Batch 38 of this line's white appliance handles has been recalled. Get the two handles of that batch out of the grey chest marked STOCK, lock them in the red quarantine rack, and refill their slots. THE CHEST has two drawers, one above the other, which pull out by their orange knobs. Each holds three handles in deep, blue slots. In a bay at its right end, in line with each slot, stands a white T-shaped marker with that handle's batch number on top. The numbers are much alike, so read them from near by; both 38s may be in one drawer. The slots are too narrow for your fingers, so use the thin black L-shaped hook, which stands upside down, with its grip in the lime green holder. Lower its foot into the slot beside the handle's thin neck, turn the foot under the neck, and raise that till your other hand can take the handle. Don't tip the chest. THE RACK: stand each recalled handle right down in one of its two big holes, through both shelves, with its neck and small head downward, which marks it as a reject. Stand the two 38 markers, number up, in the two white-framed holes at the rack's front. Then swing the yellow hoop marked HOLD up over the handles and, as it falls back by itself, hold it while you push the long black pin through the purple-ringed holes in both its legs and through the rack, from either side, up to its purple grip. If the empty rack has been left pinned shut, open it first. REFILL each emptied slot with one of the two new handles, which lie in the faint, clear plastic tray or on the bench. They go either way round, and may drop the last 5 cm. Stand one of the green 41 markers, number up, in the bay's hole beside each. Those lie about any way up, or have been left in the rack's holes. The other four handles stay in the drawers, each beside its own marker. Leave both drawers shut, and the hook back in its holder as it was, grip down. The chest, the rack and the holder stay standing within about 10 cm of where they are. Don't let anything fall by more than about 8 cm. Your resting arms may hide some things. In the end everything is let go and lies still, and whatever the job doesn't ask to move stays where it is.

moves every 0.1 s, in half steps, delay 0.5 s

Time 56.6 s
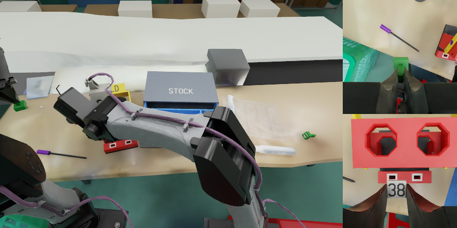C551 R454627335481571568597503525026 L404585329477588541589502546007

R499538486 L502490500
R503546484500498494490
R504550482499498492490
R506552481499498490490
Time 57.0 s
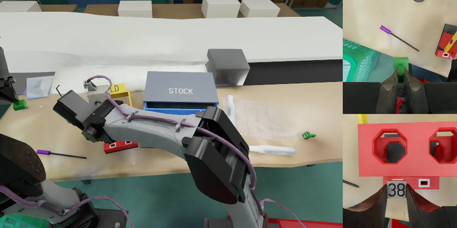C551 R451630336479569569597505525026 L404584329477588542590502544007

R506550481499498492490
R506544481499498492490
R508538481497498490490
R507532483497498492490
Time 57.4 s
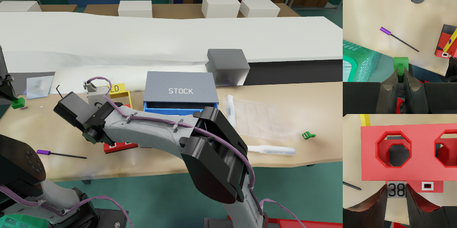C551 R450631337477568569597507525026 L404583329478587544590502543007

R505530484499498492490
R504530482499498492490
R506530481497498492490
R505526486499500492490
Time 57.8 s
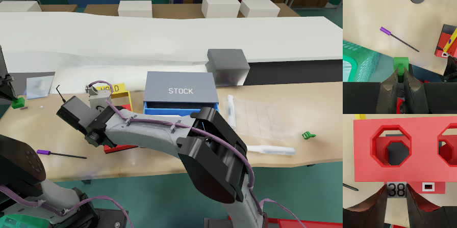C551 R450634337477568569597507525026 L404583329478587544590502543007

R503518494
R504508498
R504502500
hold
hold
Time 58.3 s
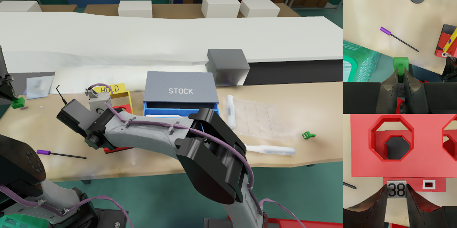C551 R450636335478569569596505526026 L404583329478587544590502543007

hold
hold
R500500496498498500490
R500502494
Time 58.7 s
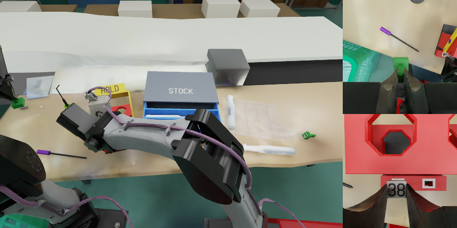C551 R451638335480570569597503526026 L404583329478587544590502543007

R501508494
R500512496496498498490
R498514498
R496516498496498498490
R496516498
R496522498
R498528498496498496490
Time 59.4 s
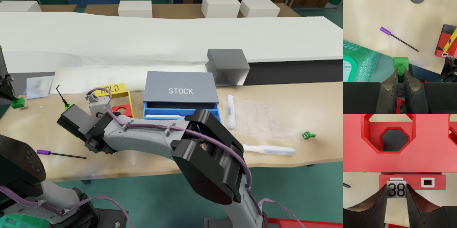C551 R451639334481570569597501526026 L404583329478587544590502543007

R498528498496498496490
R500532498494498495490
R500536498494498495490
R500532498494498495490
R502530496494498495490
R502520496494498495490
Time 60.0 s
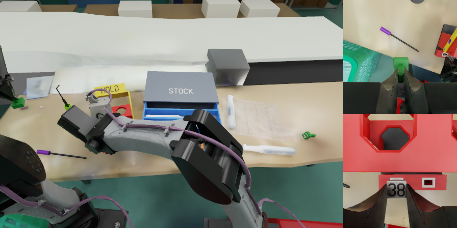C551 R451640334480570569597502526026 L404583329478587544590502543007

R502514496496498496490
R500514498496498496490
R500514498496498496490
R500512498
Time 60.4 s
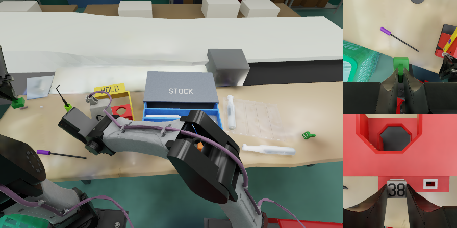C551 R451642334481570569597501526026 L404583329478587544590502543007

R500508498
R500504498
hold
hold
hold
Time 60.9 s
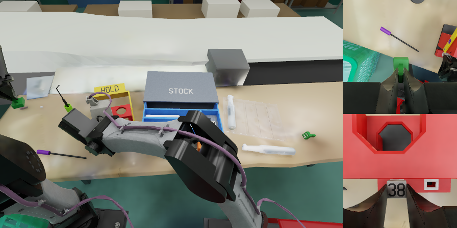C551 R450644335482571568597500525026 L404583329478587544590502543007

R500502498498498500517
R502502498498498500517
R500500500498498500515
R497490508504502504500
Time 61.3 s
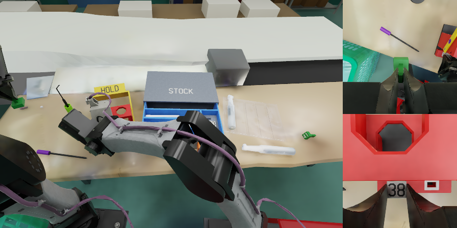C551 R450644335482571568597500525026 L404583329478587544590502543007

R497486508506504505500
R497486508506504503500
R501488508504504504500
R503462508507504507500 L514504519505502492494
R501434508509502511500 L529508538511502485494
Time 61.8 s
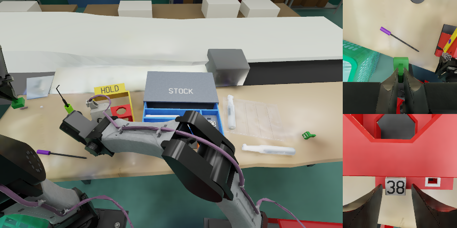C551 R451646333482574564596499528042 L404583329478587544590502543007

R504416500509502513500 L549512558514504477494
R506400496507500517500 L566516571516506471494
R509398491505500518500 L574522574513508465494
R520414474502496522500 L580526570513508461494
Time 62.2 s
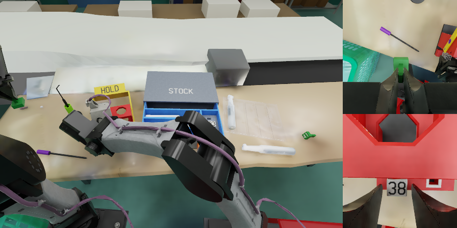C551 R451646333482574565596499528042 L404583329478587544590502543007

R529432457498492526500 L586528565511508459494
R530442449494488529500 L589528561507508459494
R527444444493486533500 L593526556504508457494
R527448440493484535500 L597524554502508456493
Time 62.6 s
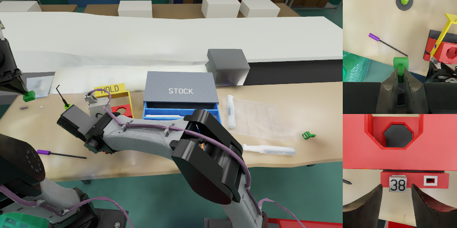C551 R451638333478571567596503528042 L410582336484585550591492541007

R529456439493484533500 L594524548502508458494
R528452446493482535500 L598522544500510456494
R524448450495482537500 L601520538498510456494
R520448454495484535500 L599520534497510458494
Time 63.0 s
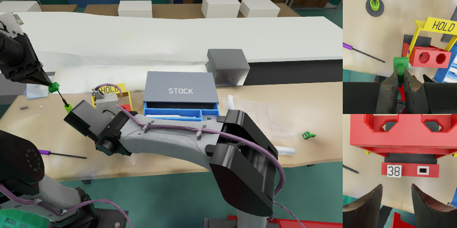C551 R456629328469568567594513530042 L420584345500582557590475537007

R519442464497484534500 L603518528492512456493
R520436474499486536500 L604518523490512455494
R519438482501488534500 L598518522490512457494
R517432487505488534500 L601516514488512457494
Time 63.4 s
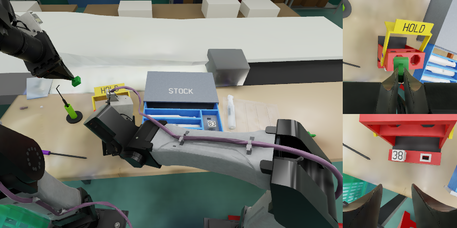C551 R461623321454562563588529537042 L433585353516579560585459532007

R517426491507488534500 L607514509486514457494
R517432493506490530500 L601512506485514461494
R521426492509488531500 L600512502483514459494
R525424490511486533500 L602512498480514457494
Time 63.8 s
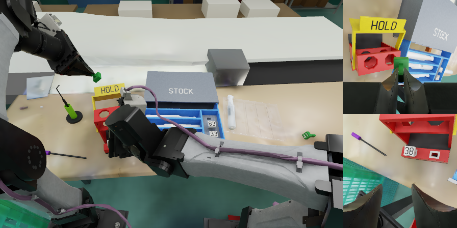C551 R465615317440552561580543542042 L446585358532574559578444527007

R523434488510488529500 L594512494481514461494
R529432492512488529500 L595512488477516462494
R538434497514488529500 L599510484475518462494
R540442499512490525500 L591512482475516466494
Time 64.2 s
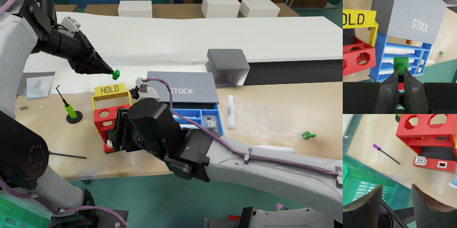C551 R468603318430535562569555547042 L461585361549568554568431524007

R544440498512488525500 L587510479475516466494
R548442502512488527500 L584508475473516466494
R550444504512490529500 L584508473471518468494
R554448501510488527500 L582508469469518468494
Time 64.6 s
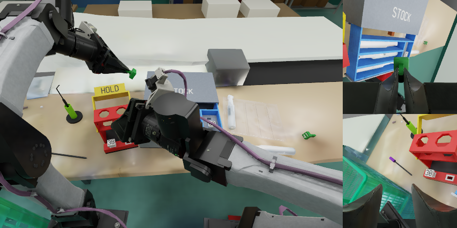C551 R472593319424520563559562552042 L472585361562563548559423525007

R558454501510488525500 L580508467469518470494
R562456501510488523500 L577508465469520470493
R537470489507486515500 L558510471476516478494
R539474481509484513500 L556510469474516478493
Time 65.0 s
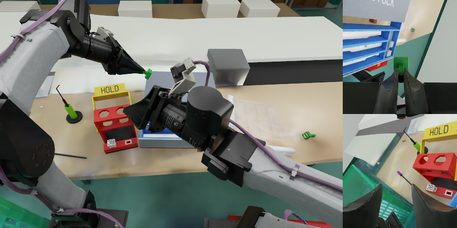C551 R482582324424500565549566558042 L485584358574556537548417528007

R552474478513486513500 L559508465472518478494
R569468480515488515500 L569508460468520477494
R542476474511486509500 L553512467472516482494
R542490468510484503500 L549510464470518482494
